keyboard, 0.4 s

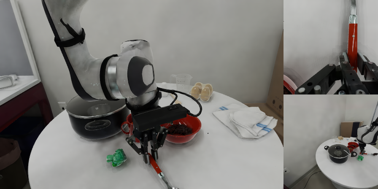R 1 408 422, 8 98 -20, -91 -1 -41, 16. Camera 429, -3 42 91, 100 6 0

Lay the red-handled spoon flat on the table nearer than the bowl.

> x16
